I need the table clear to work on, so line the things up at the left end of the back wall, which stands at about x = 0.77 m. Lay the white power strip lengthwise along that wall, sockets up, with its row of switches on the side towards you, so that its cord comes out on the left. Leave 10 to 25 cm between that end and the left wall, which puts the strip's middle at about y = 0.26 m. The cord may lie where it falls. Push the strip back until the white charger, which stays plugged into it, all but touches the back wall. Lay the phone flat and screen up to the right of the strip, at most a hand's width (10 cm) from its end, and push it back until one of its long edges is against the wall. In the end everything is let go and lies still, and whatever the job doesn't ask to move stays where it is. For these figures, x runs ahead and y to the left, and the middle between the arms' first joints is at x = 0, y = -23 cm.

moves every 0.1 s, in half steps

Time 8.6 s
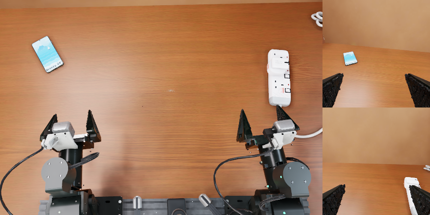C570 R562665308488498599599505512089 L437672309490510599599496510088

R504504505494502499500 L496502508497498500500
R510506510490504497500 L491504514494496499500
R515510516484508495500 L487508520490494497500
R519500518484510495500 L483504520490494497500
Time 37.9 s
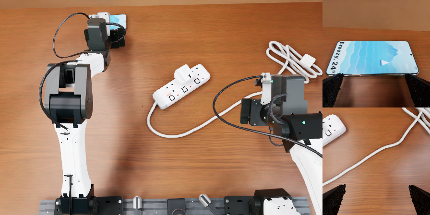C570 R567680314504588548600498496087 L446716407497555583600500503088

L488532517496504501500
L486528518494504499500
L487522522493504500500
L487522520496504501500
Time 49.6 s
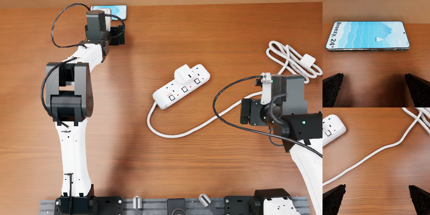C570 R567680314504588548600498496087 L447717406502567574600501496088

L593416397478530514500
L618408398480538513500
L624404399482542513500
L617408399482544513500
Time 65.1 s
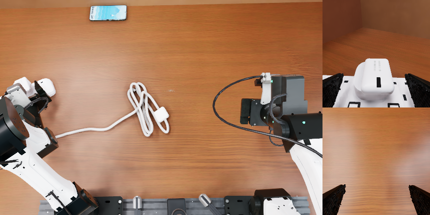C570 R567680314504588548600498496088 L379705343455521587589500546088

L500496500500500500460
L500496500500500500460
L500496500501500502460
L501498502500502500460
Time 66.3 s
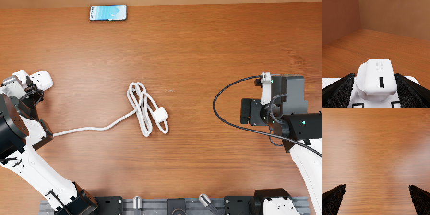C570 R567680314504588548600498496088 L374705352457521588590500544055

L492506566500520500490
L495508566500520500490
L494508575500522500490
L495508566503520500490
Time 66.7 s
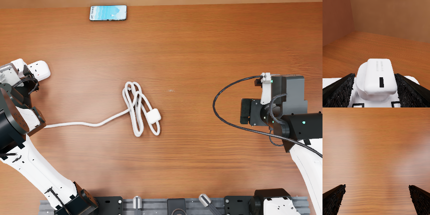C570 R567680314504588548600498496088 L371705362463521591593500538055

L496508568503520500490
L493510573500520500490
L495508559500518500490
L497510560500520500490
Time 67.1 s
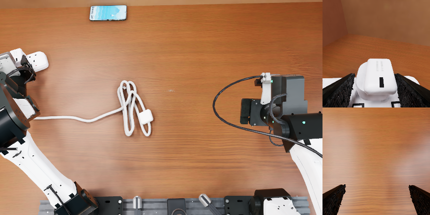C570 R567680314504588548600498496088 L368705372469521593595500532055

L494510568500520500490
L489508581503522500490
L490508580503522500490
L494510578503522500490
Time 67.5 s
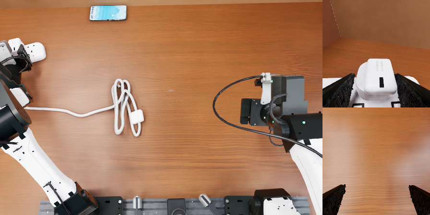C570 R567680314504588548600498496088 L364704384476522595597499525055

L494508575503522500490
L496510571503520500490
L498510567503520500490
L504510565502520499490
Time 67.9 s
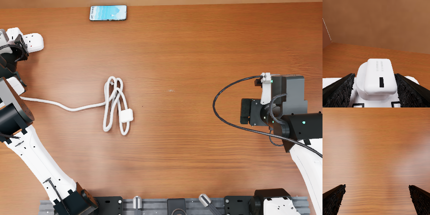C570 R567680314504588548600498496088 L360704395482521596598499518055

L507510565503520500490
L520510566503520500490
L529510568503520500490
L552510569502522499490
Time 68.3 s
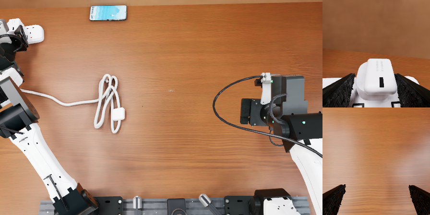C570 R567680314504588548600498496088 L360704405488521597599499513055

L570510570503522500490
L561510551503520500490
L571510544502518499490
L575508539502516499490
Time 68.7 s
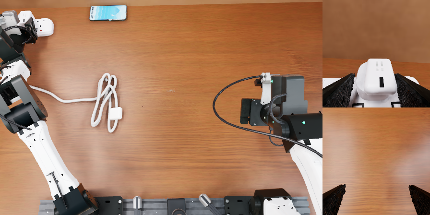C570 R567680314504588548600498496088 L369704414495521598600500505055

L557508529502512499490
L567510535502514499490
L569508535502512499490
L557508529502510499490
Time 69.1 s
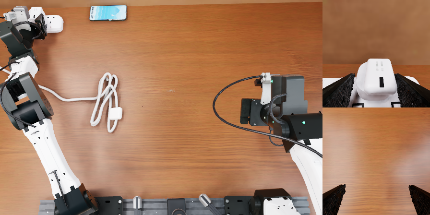C570 R567680314504588548600498496088 L379704418500521598600500500055

L555510529502508499490
L546510528502508499490
L539510525502506499490
L534510522
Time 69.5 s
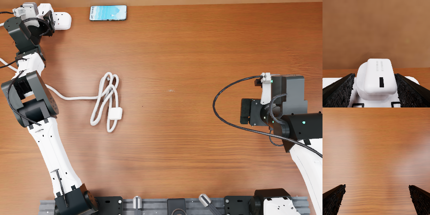C570 R567680314504588548600498496088 L386704422503521598600500497055

L527510522
L521510522
L518510521
L516510521
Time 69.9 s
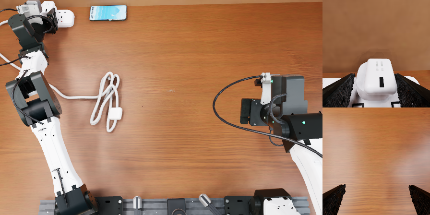C570 R567680314504588548600498496088 L388704424504522598600500496055

L513510518
L513510518
L512508519
L511508514
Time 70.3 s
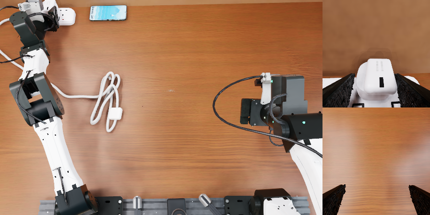C570 R567680314504588548600498496088 L389704426504522598600500496055

L510508510
L508508507
L508508507
L506510505
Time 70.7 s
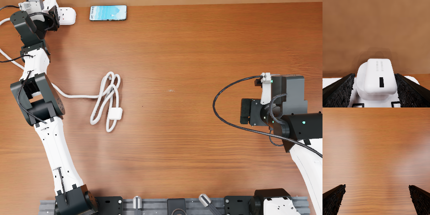C570 R567680314504588548600498496088 L389704427504522598600500496055

L506508505
L507510502
L506510501
L506510501
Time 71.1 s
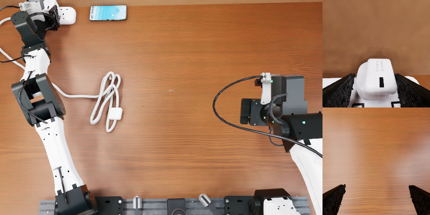C570 R567680314504588548600498496088 L389704428504520598600500496055

L506508501
L506508501
L504508499
L504508499
L504508499
L504508499
L503508500
L502508499
L502506499
L502508499
L502508499
L502506499
L502506499
L502506499
L502506499
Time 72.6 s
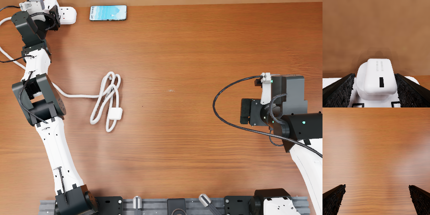C570 R567680314504588548600498496088 L390704428504520598600500496055

L502506499499502498535
L502506499499502498535
L502506499500502500526
L490500497
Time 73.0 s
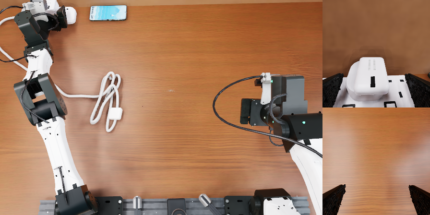C570 R567680314504588548600498496088 L393706428507521598600498493088

L482498496
L482496496
L488484487
L489474476
L490458460
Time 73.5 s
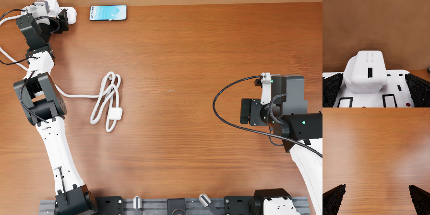C570 R567680314504588548600498496088 L393708426507521597600499493088

L488428454
L489414446500494500500
L494400442501494502500
L502394436502492503500
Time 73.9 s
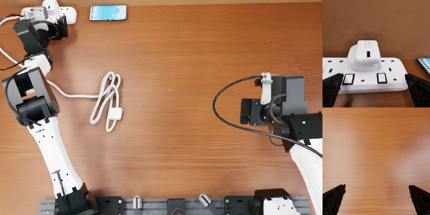C570 R567680314504588548600498496088 L395706417507527596600496494088

L506394432501488504500
L508406421496484505500
L510412414494482505500
L516414405489480506500
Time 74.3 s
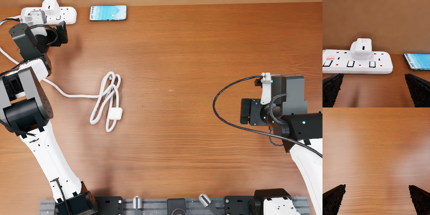C570 R567680314504588548600498496088 L398699403503534594600495499088

L518414401490480507500
L522416400489480508500
L528422401489480508500
L522434416490482510500
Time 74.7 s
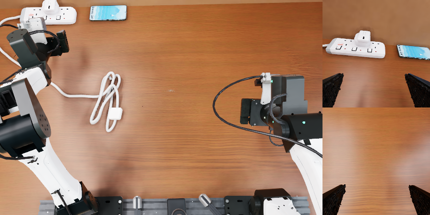C570 R567680314504588548600498496088 L403691387496544590600495507088

L515442431494484509500
L503456458499488508500
L498468474500492507500
L496476485501494504500
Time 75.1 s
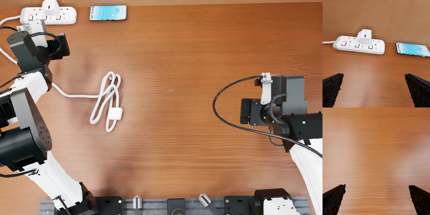C570 R567680314504588548600498496088 L405688381492546589599497510088

L499476486501494504500
L499474488502494506500
L499472488502496506500
L500472493504496505500
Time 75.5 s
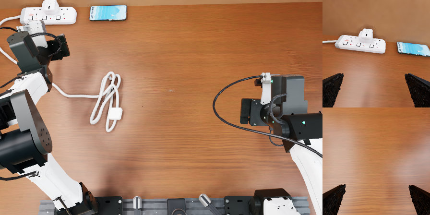C570 R567680314504588548600498496088 L405686380490546588599498512088

L499480496
L500494497
hold
hold
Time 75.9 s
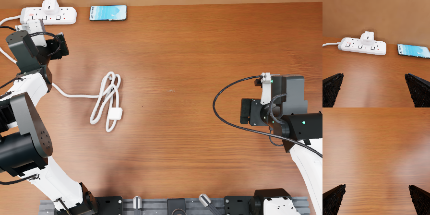C570 R567680314504588548600498496088 L404684380488545589599499513088

hold
hold
hold
hold
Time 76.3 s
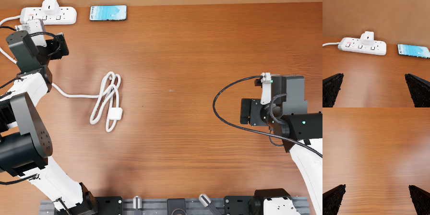C570 R567680314504588548600498496088 L404684380488545589599499513088

hold
hold
hold
hold
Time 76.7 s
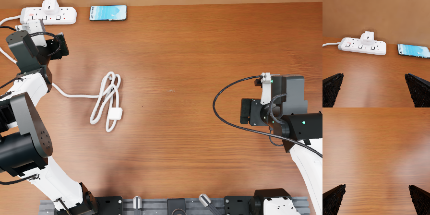C570 R567680314504588548600498496088 L404684380488545589599500513088

hold
hold
hold
hold
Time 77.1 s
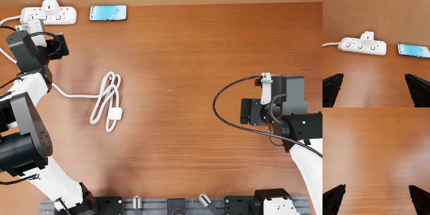C570 R567680314504588548600498496088 L404684380488545589599500513088

done
